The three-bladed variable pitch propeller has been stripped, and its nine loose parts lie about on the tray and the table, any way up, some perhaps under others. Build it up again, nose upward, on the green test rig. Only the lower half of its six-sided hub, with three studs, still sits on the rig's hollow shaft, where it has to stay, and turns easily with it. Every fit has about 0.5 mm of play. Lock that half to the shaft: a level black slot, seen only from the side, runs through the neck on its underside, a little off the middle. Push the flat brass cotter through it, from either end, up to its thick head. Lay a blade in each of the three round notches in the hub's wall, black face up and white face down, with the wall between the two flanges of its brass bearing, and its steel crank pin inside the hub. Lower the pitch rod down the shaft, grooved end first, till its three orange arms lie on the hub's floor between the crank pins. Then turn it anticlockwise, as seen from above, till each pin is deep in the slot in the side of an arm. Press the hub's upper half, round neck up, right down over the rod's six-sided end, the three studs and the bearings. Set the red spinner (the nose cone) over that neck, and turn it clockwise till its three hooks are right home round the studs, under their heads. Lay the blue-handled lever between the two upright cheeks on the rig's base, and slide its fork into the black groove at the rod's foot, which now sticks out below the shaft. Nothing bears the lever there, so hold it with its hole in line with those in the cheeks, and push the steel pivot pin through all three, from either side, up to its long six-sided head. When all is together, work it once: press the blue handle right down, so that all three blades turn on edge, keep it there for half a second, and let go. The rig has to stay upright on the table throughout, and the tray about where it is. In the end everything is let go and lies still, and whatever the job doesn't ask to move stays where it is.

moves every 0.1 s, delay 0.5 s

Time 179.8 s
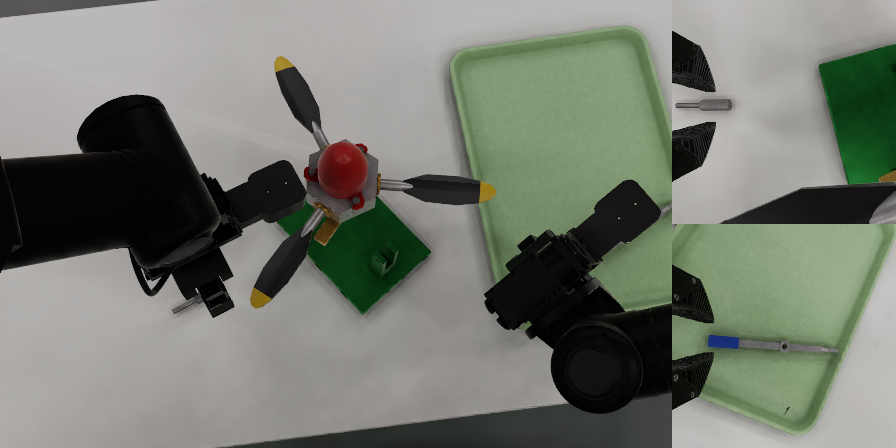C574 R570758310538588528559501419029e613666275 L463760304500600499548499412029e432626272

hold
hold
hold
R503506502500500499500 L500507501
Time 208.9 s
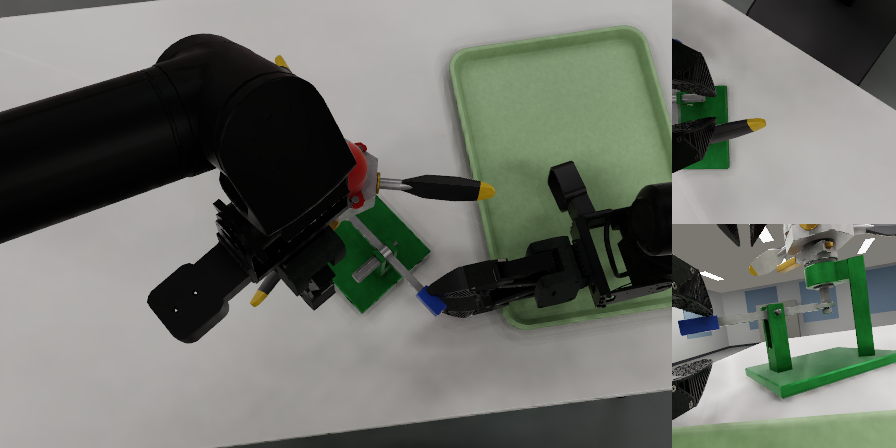C574 R525754298403508479511599487048e602679275 L490721297500600498434501575020e432622271

R506498503
R511497504
R512498504
R511499502
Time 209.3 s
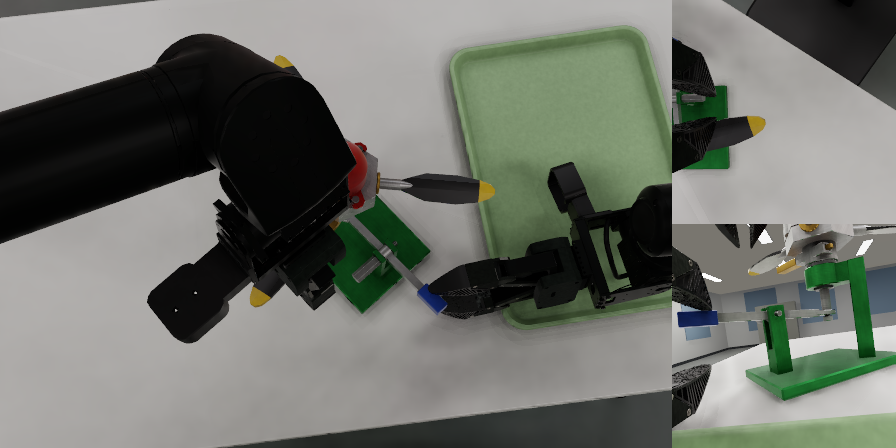C574 R525754299402508480510599487051e602679275 L490721297500600498434501575020e432622271

R510500501
R509500501
R509500501
R509500501
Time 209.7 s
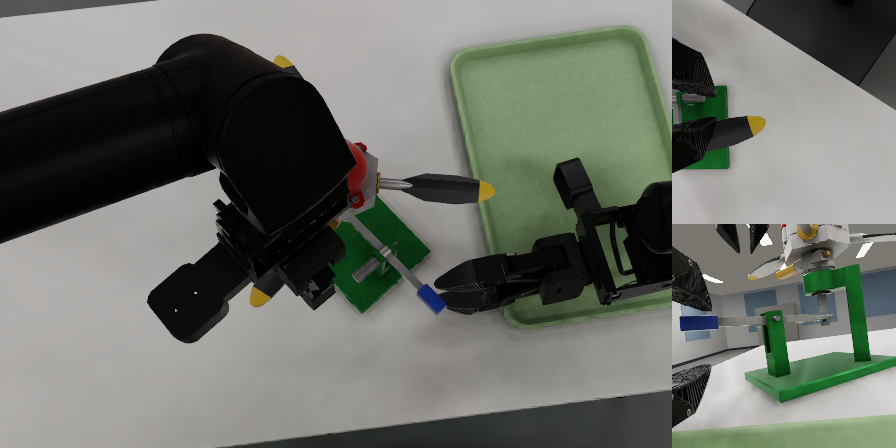C574 R528752300402507480509599488051e602679275 L490721297500600498434501575020e432622271

R508500501
R505501500
R503501500
hold
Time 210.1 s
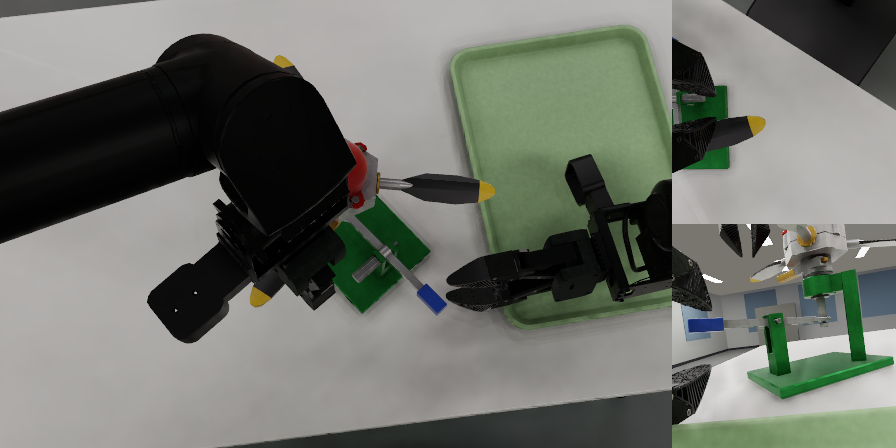C574 R531752301402507480510599488051e603679275 L490721297500600498434501575020e432622271

hold
hold
hold
hold
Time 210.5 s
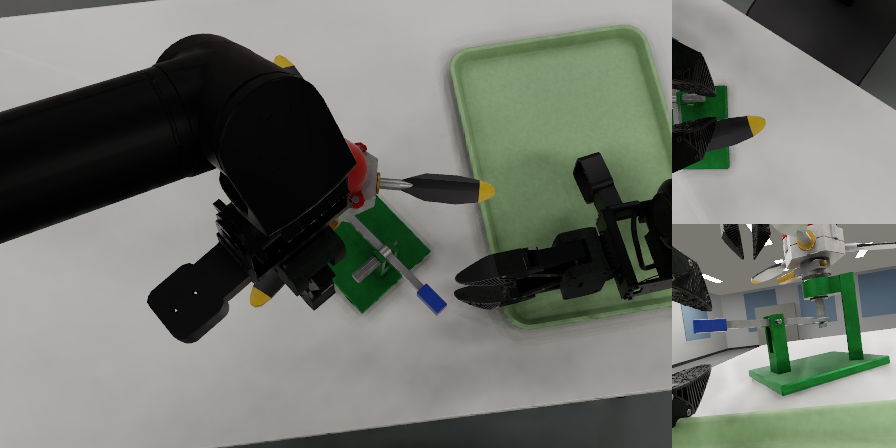C574 R533752301402507480510599488051e603678275 L490721297500600498434501575020e432622271

hold
hold
hold
hold
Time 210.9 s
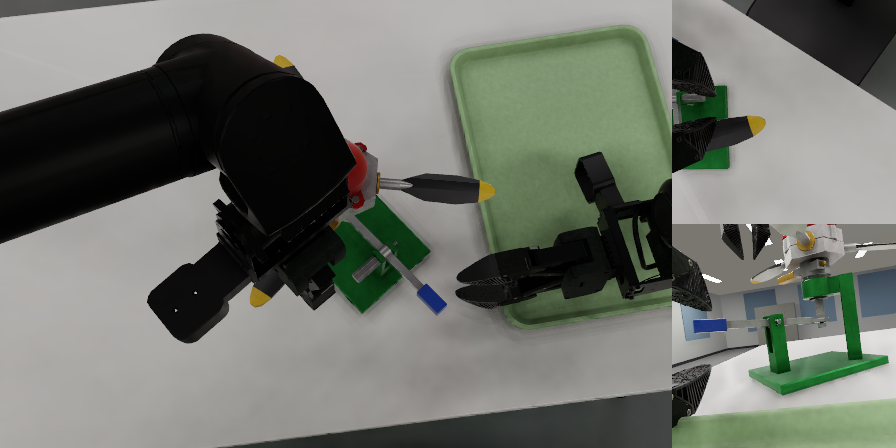C574 R533752302402507480510599488051e603678275 L490721297500600498434501575020e432622271

hold
hold
hold
hold
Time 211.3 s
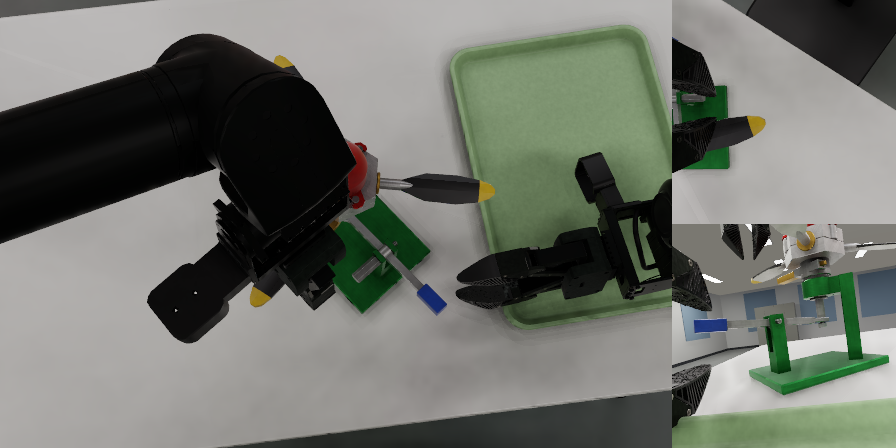C574 R533752301402507480510599488051e603678275 L490721297500600498434501575020e432622271

hold
hold
hold
hold
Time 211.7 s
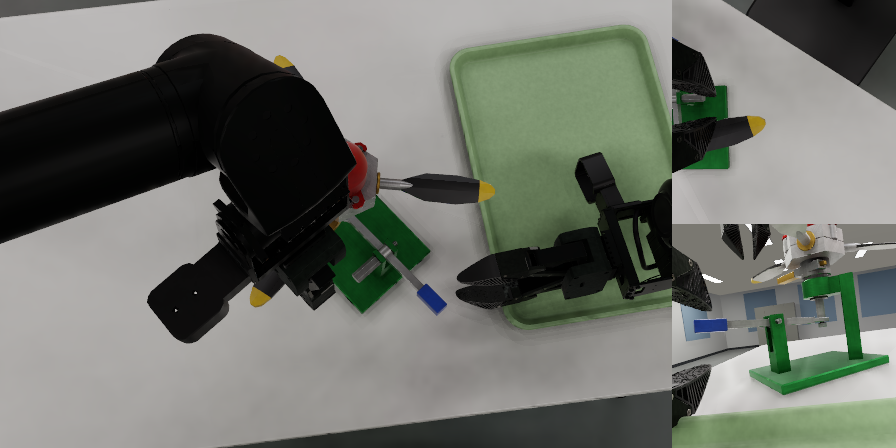C574 R533752301402507480510599488051e603678275 L490721297500600498434501575020e432622271

done
